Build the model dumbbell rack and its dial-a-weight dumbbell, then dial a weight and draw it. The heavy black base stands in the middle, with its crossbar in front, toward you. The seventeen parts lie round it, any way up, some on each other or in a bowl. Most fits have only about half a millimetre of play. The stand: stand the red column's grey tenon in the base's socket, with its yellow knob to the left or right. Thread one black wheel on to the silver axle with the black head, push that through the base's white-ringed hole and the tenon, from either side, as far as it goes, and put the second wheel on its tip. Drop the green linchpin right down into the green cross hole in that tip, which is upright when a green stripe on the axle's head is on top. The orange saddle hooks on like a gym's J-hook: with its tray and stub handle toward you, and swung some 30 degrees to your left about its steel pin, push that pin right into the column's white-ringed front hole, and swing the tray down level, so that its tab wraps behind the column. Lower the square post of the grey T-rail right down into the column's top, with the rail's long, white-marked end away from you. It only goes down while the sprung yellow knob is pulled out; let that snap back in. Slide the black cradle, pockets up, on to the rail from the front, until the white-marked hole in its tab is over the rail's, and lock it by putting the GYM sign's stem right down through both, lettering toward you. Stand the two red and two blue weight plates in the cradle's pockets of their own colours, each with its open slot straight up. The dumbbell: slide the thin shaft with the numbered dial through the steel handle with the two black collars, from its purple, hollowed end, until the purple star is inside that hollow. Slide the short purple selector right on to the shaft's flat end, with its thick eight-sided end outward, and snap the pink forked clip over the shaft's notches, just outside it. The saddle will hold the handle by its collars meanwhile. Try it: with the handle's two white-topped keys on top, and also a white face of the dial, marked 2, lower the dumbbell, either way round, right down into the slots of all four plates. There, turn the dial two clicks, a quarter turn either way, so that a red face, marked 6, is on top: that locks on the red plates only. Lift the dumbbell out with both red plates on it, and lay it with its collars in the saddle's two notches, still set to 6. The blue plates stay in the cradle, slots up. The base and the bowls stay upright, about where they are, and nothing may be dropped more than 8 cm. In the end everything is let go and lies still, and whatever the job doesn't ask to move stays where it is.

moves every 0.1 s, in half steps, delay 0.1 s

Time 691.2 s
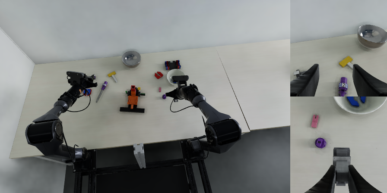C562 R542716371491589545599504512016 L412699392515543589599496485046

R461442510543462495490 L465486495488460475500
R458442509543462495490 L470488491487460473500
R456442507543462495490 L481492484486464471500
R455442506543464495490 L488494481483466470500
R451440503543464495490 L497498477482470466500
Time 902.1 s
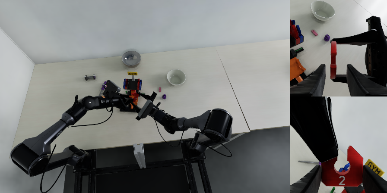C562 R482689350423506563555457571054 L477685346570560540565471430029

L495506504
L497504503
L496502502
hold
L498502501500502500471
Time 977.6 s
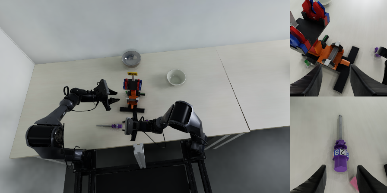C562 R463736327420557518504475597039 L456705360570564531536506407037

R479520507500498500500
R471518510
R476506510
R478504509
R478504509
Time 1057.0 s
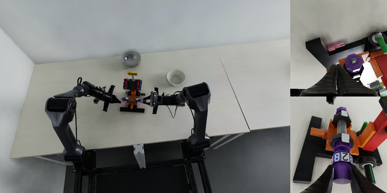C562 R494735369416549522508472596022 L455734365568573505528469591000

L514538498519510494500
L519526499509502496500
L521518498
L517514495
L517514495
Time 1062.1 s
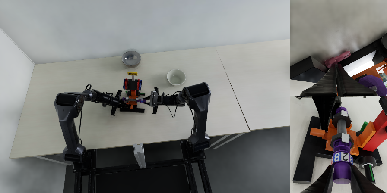C562 R494735369416549522508472596022 L464745365571569510529458586000

L468504500
L471500499
L474492500
L474490500500506500500
L474490500
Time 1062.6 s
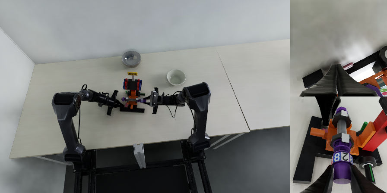C562 R494735369416549522508472596022 L457747366570571510530459586000

L476490499
L477490496
L481490497
L483490496
L486490497
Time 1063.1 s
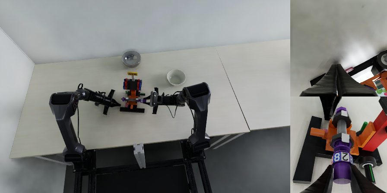C562 R494735369416549522508472596022 L452747367569571509531459586000

L486490497
L488490496
L491488495
L496490495
L500490496
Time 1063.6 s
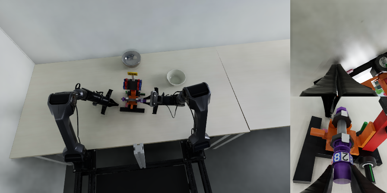C562 R494735369416549522508472596022 L449747367569571509531459586000

L502488495
L504488494
L504490494
L505490496
L504490498
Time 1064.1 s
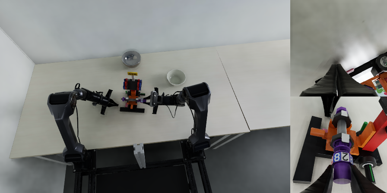C562 R494735369416549522508472596022 L448747367570571508532459586000

L502492499
L501494502
L499494503
L501496502
hold
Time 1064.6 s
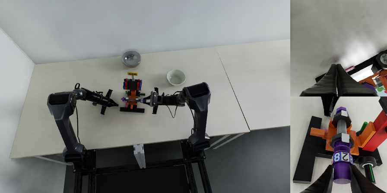C562 R494735369416549522508472596022 L449746366571571507532459585000

hold
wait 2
L503492497507506512500
L505482496515512526500
L506480493520518537500
L504484490521518541500
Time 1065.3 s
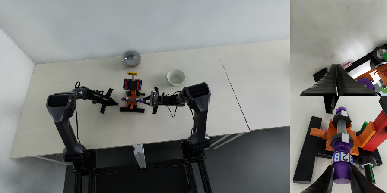C562 R494735369416549522508472596022 L449742367566575508539457581000

L500490489524518542500
L497490493526516543500
L498490496529516540500
L500490496531516539500
L500490496532516536500
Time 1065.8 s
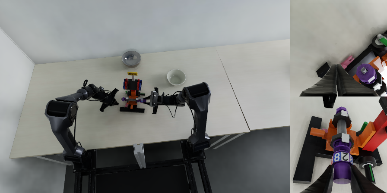C562 R494735369416549522508472596022 L451738365545588515562457566000

L501488497534516536500
L504488500537518532540
L507486501540518529540
L510488503542520524540
L512486504544522519540
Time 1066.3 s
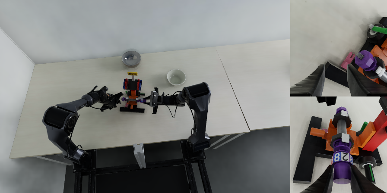C562 R494735369416549522508472596022 L452735363528591530579460547037

L517488504545526514540
L523486504547528509538
L531488507545530499521
L532490510541528494508
L531492507529524490500
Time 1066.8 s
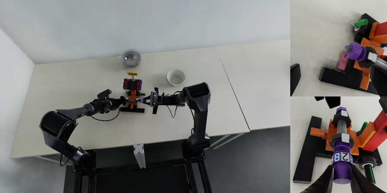C562 R494735369416549522508472596022 L454734363527582550589458520097

L541492505522528480500
L551496503517534473500
L560502504510536466500
L563506500503536464500
L552506496499528470500
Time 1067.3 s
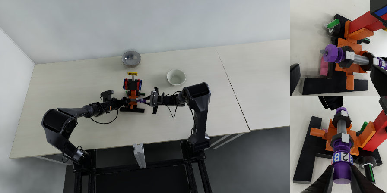C562 R494735369416549522508472596022 L463733365550569552583444495097

L547504498498520479500
L539502501499512487500
L535504501501508491500
L530504499500506494500
L529504497500506494500
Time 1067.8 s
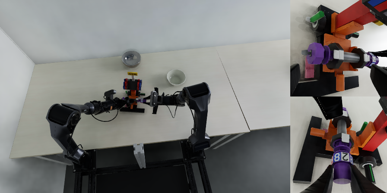C562 R494735369416549522508472596022 L468734365558566548578438490097

L530504499502504495500
L530506500502502495500
L530506500502502495500
L524504501500502496500
L518502501
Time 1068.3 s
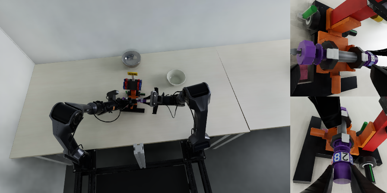C562 R494735369416549522508472596022 L471735366559566548578438490097

L513500501
L510502498
L510502498
L509502496
L510502498
L508500499
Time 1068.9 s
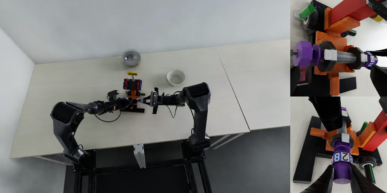C562 R494735369416549522508472596022 L472735366559565547578438490097

L506498500
L504496500
hold
hold
hold
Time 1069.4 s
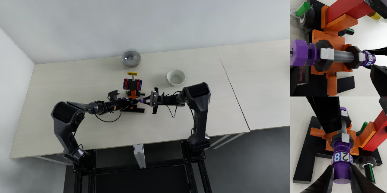C562 R494735369416549522508472596022 L473735365560565547577437489097

hold
L507504501
L512506504
L514508503
L514506503
L515506500
L511508500500502500500
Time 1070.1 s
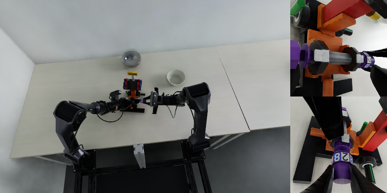C562 R494735369416549522508472596022 L475736366560564547576436490097

L504510498
L500510500
L498510501
L498508501
L498504501
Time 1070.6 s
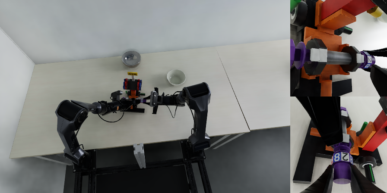C562 R494735369416549522508472596022 L477737366561564547576436490097

L498504501
hold
hold
hold
hold
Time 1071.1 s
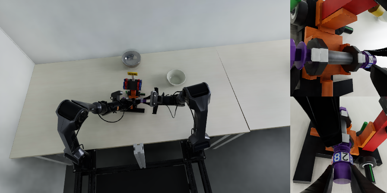C562 R494735369416549522508472596022 L477738366561564547576436489097

hold
L492502501
L486504503
L482504503
L477504501
L474504495
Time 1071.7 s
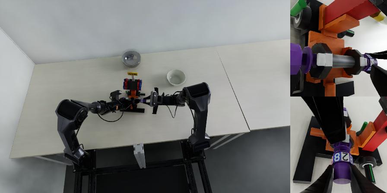C562 R494735369416549522508472596022 L475737367561563548576435489097

L473506492
L471506492
L471504492
L469502493
L471500492
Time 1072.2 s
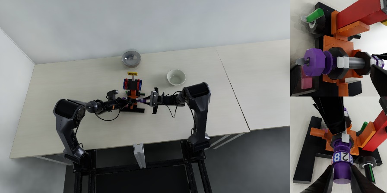C562 R494735369416549522508472596022 L469738368561564547576436489097

L469500493
L469498493501500502500
L474498494
L475496493
L480496493
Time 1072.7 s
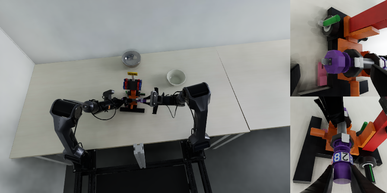C562 R494735369416549522508472596022 L463739369560564548576436490097

L482498492
L482498492
L482498492
L485498491
L492498490
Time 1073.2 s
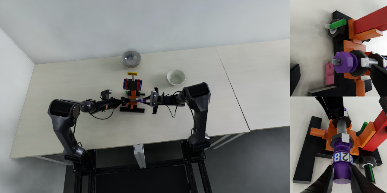C562 R494735369416549522508472596022 L460739369560564548576437488097

L496498491
L499498492
L501498491
L499498492
L500498496
